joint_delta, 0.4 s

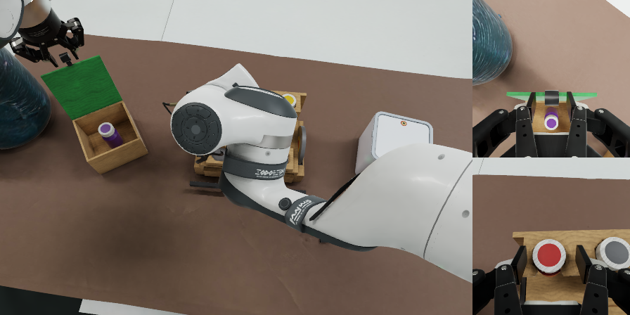R joints 24 28 25 -92 -65 135 85, 612 101 190, 70 1 -71, 2 -100 0, 59. L joints -8 2 7 -109 9 124 -38, 625 468 244, 21 16 -97, 59 -81 0, 45. Camera 181 24 777, 42 4 -91, 13 -99 1

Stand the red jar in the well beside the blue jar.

R502505500508495499505501 L500500500500500500500499
